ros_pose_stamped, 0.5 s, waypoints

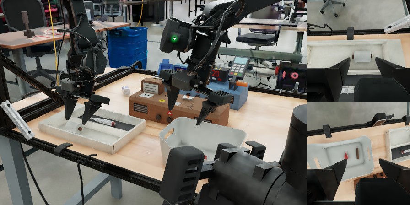R -239 -123 128, -15 21 -97, 18 97 18, 79. L -263 229 43, -49 0 -87, 1 100 0, 61. Camera -844 -372 426, 81 45 -38, 49 -87 -1
right_pose: {position: {x: -0.2386, y: -0.1226, z: 0.1282}, orientation: {x: -0.082, y: -0.988, z: -0.100, w: 0.086}}
right_gripper: {position: 0.0788}
left_pose: {position: {x: -0.2630, y: 0.2288, z: 0.0428}, orientation: {x: -0.004, y: -0.967, z: 0.000, w: 0.256}}
left_gripper: {position: 0.0608}

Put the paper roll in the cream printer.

right_pose: {position: {x: -0.2384, y: -0.1228, z: 0.1280}, orientation: {x: -0.079, y: -0.989, z: -0.097, w: 0.084}}
right_gripper: {position: 0.0797}
left_pose: {position: {x: -0.2662, y: 0.2292, z: 0.0360}, orientation: {x: -0.007, y: -0.966, z: -0.005, w: 0.257}}
left_gripper: {position: 0.0206}
